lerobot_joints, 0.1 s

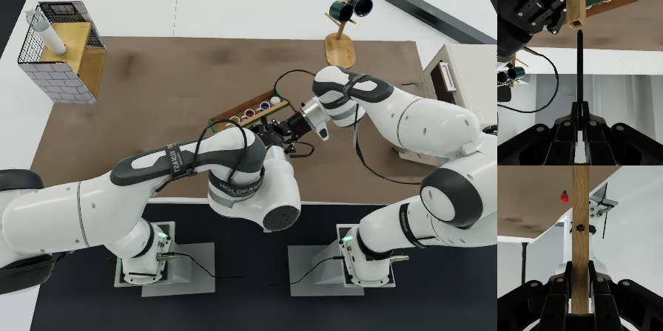R joints 19 -14 8 -148 72 104 48, 247 -25 190, -44 80 -41, -88 -48 1, 18. L joints -48 -28 -38 -129 49 108 80, 235 -15 378, 89 7 -45, -7 100 0, 7. Camera -203 21 1079, 40 0 -92, 1 -100 0
{"right_j1.pos": 19.2, "right_j2.pos": -14.5, "right_j3.pos": 7.6, "right_j4.pos": -147.7, "right_j5.pos": 72.3, "right_j6.pos": 103.7, "right_j7.pos": 48.3, "right_grip.pos": 21, "left_j1.pos": -47.8, "left_j2.pos": -28.2, "left_j3.pos": -37.6, "left_j4.pos": -128.9, "left_j5.pos": 49.3, "left_j6.pos": 108.2, "left_j7.pos": 80.5, "left_grip.pos": 8}

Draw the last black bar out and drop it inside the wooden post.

{"right_j1.pos": 19.3, "right_j2.pos": -14.7, "right_j3.pos": 7.9, "right_j4.pos": -147.9, "right_j5.pos": 71.7, "right_j6.pos": 104.0, "right_j7.pos": 48.3, "right_grip.pos": 0, "left_j1.pos": -48.1, "left_j2.pos": -28.7, "left_j3.pos": -37.5, "left_j4.pos": -129.3, "left_j5.pos": 49.5, "left_j6.pos": 108.5, "left_j7.pos": 79.7, "left_grip.pos": 0}
